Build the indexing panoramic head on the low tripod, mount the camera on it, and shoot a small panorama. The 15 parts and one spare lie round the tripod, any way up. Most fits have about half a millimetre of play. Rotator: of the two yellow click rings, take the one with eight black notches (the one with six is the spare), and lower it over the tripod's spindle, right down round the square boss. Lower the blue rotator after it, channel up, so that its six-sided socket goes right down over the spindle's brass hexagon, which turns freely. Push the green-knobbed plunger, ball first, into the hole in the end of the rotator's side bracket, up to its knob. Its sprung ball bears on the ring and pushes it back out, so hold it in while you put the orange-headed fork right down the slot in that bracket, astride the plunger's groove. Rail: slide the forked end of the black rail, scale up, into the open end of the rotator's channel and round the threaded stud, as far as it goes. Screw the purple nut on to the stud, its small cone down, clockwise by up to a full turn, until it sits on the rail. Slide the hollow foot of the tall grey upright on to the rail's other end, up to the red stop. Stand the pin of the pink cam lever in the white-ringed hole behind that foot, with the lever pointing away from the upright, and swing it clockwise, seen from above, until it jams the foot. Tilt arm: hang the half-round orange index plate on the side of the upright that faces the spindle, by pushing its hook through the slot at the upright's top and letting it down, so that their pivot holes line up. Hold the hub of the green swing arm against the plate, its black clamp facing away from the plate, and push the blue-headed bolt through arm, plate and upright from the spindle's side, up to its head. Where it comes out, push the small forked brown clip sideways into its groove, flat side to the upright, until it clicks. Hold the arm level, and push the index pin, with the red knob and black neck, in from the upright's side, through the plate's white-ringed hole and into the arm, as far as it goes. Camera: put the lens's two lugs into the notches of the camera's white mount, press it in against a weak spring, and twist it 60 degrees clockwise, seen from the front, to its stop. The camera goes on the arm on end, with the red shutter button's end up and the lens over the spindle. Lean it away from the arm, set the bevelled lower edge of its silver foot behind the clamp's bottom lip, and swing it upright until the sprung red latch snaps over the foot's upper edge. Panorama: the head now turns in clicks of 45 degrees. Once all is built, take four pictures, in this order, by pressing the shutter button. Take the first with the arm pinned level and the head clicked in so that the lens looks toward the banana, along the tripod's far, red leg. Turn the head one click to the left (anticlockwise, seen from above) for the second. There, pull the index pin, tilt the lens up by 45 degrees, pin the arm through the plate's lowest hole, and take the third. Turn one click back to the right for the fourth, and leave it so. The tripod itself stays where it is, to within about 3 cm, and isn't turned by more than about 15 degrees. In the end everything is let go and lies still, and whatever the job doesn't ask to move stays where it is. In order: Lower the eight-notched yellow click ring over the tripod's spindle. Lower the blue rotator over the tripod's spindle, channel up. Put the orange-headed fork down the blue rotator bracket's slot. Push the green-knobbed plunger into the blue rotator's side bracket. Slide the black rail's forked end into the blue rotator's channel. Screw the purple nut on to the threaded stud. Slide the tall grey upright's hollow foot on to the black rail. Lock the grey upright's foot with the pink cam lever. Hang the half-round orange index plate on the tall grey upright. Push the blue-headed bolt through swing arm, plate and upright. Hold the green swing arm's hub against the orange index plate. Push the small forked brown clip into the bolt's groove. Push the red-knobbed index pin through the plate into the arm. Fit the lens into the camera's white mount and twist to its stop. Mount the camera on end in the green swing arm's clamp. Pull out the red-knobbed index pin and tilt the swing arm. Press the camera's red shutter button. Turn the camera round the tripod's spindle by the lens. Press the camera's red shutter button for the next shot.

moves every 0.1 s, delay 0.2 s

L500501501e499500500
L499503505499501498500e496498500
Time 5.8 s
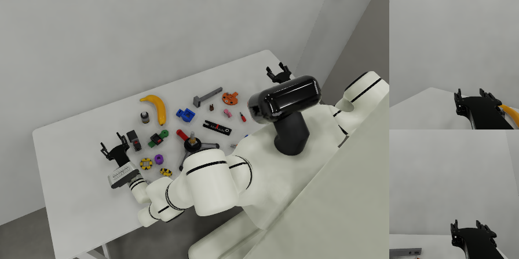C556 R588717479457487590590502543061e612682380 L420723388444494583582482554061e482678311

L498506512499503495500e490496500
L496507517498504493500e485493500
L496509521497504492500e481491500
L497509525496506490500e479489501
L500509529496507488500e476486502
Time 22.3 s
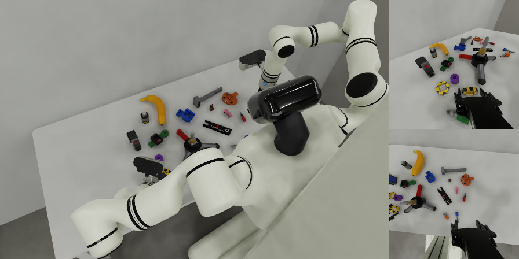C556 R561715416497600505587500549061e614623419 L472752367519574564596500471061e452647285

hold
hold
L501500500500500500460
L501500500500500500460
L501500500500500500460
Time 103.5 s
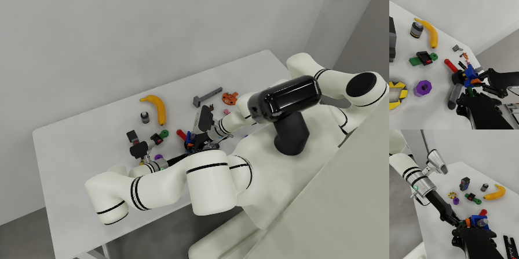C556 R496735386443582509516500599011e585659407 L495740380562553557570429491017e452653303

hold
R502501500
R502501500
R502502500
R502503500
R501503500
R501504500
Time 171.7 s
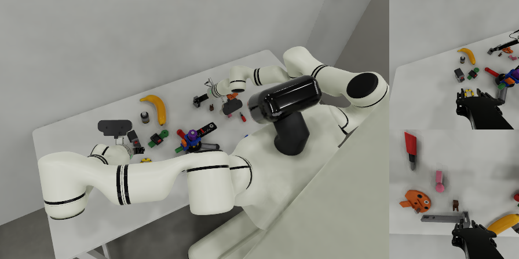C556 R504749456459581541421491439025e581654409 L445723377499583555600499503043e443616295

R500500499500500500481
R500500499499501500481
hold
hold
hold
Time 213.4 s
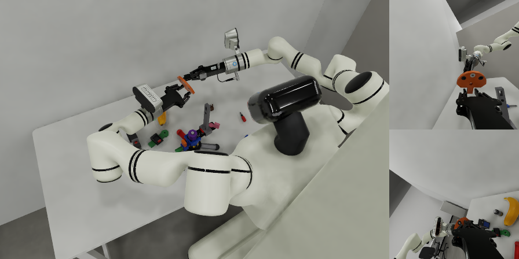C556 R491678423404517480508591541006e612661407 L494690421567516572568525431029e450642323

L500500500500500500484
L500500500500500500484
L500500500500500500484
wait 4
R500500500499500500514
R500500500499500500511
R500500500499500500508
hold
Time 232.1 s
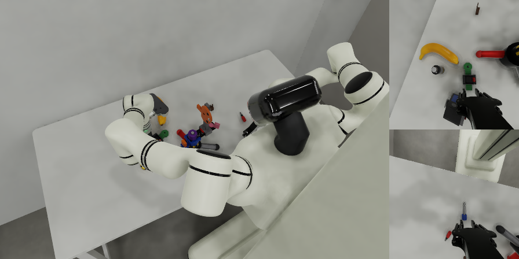C556 R556749410485597519421499439029e616653411 L453749401498598518570515431033e459648337

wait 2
R501504502
R501506502
R500505500
R499505500
R500507501
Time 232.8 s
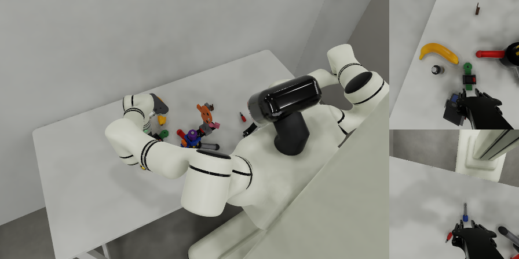C556 R556751410485597519420499439029e617654411 L453749401498598518570515431033e459648337

R500505500
R500505500
R500506500e503508494
R500505500e504508494
R501506499500499500500
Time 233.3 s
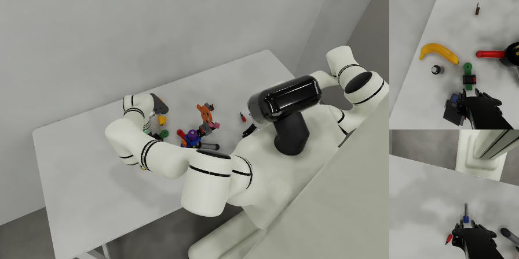C556 R556753411485597519421499439029e617655410 L453749401498598518570515431033e459648337

R500507501
R500505500
R499503499
R499504500
R500505500
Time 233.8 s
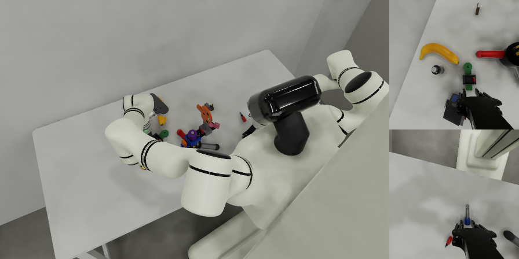C556 R556756411485597519421500438029e617658408 L453749401498598519570515431033e459648337

R500505500
R499503499
hold
hold
hold
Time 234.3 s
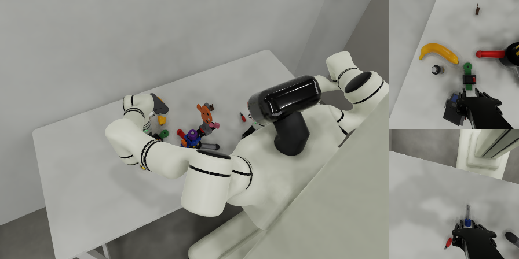C556 R556757411485597519421500438029e617659408 L453749401498598519570515431033e459648337

hold
R500500500500500500471
R500500500500500500471
R500500500500500500483
R500500500500500500483
R500500500500500500483
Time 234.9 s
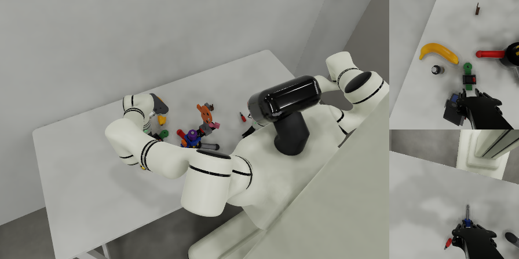C556 R556757411485597519421500438018e617659408 L453749401498598519570515431033e460648337

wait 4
L500503500
L500506500
L501506501
L501507501
L501507502
L502506501
L502506502
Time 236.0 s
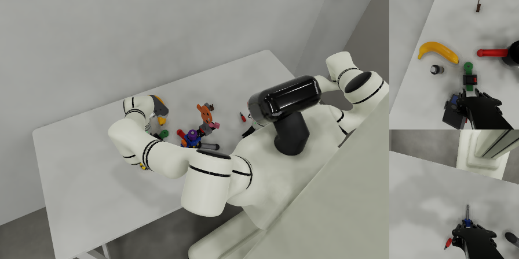C556 R556757411485597519421500438018e617659408 L453752401497598518570515430033e461649338

L501507502
L502507502
L502505502
L502504501
L501504501
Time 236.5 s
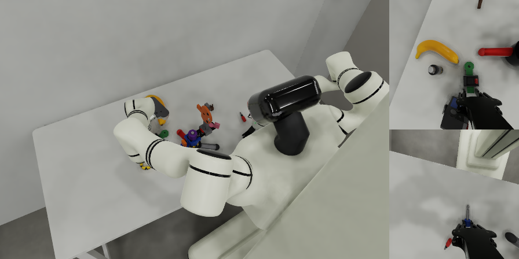C556 R556757411485597519421500438018e617659408 L453755401497598518570515430033e464651340

L501504501
L501503501
L501502501
L501502501
L501502501
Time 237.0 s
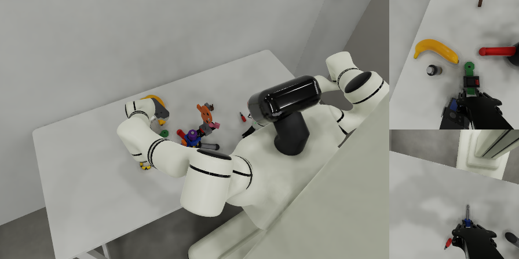C556 R556757411485597519421500438018e617659408 L453757402498598518570515430033e465652341

L501502500
L500500500
hold
hold
hold
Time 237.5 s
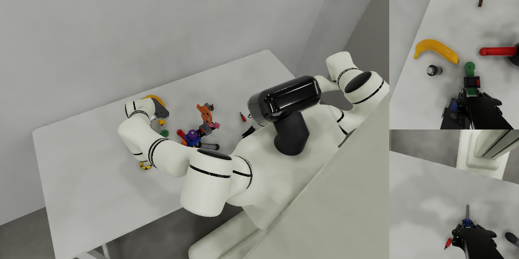C556 R556757411485597519421500438018e617659408 L453757402498598518570515430033e466652341

L500500500500500500467
L500500500500500500467
L500500500500500500479
L500500500500500500479
L500500500500500500479
hold
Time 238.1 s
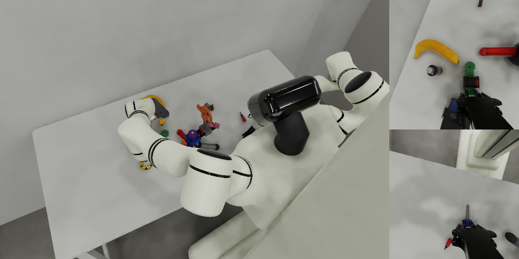C556 R556757411485597519421500438018e617659408 L453757402498598519570515430022e465652340

L501490500
L501480499501499499490
L505475496504495495490
L510475492505491491490
L514478491506489488490
L515481491507488486490
L516483490506489486490
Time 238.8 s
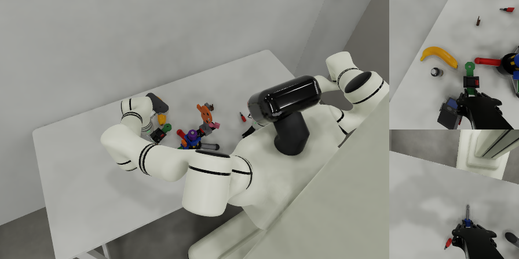C556 R556757411485597519421500438018e617659408 L459747401507597525578511438022e457649332

Re503504496 L516483490505489486490e487496470
R500490500e503498500 L518482492505489485490e490496471
R500480499 L516482492505489485490
R493470500500496500490 L515485493504490487490
R490466499501493499490 L513488492502492489490
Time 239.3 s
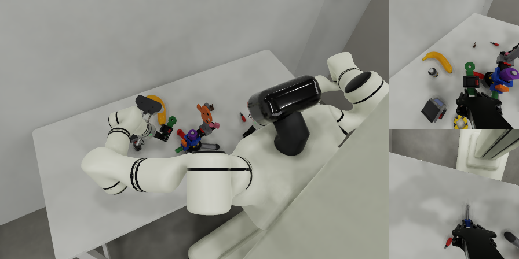C556 R556755411485597519421499438018e617658408 L469737398526589538589493455022e451648317

R488465499501493499490 L513488494503493490490
R487466498501492499490 L512489495503494490490
R486465499501491499490 L512491494502494489490
R485465498501491499490 L513490494501494489490
R490476500501494499490 L510494495501496493490
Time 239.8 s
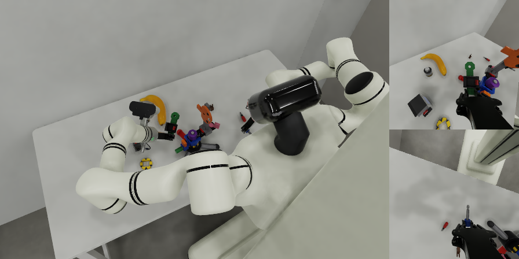C556 R551739409485597517428501430018e613649414 L477730396537580548592477467022e450651306

R490476498501494499490e487478508 L510494496501496493490
R488469497500492499490e485473509 L512491497501495490490
R483464499501491500490 L514490496501495489490
R491476500501494499490 L510494496501497493490
R491476498501493499490 L511495496501497492490
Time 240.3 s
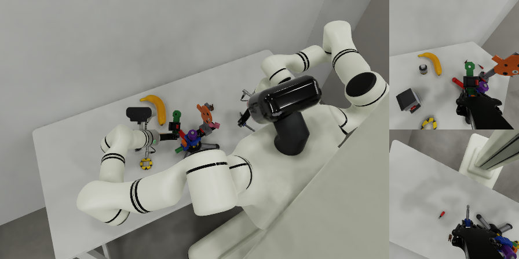C556 R545724407485598515437502422018e605638419 L482726394545572553589463474022e452653300

R489470497501492499490 L513492496501496489490
R485465498501492500490 L514492495501495488490e504504489
R490476499501495500490 L509495497501497493490e502501493
R490476499501494499490 L508496496500497493490
R489470497500492499490 L512493496501496490490
